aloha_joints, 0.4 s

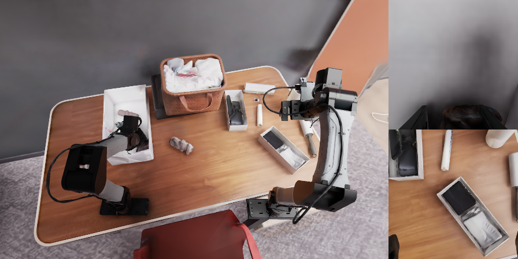R joints -12 77 98 -84 -7 -10, 275 -347 306, 46 3 -89, 1 -100 -2, 98. L joints -6 85 35 -11 -8 -40, 317 302 25, 50 9 -86, 53 -82 22, 43. Camera -183 7 956, 51 2 -86, 1 -100 -1
[-0.098, 1.482, 0.604, -0.185, -0.138, -0.690, 0.44, -0.204, 1.342, 1.708, -1.470, -0.117, -0.182, 1.00]

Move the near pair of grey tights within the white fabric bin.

[-0.103, 1.483, 0.604, -0.185, -0.147, -0.690, 0.60, -0.204, 1.342, 1.708, -1.470, -0.117, -0.182, 1.00]
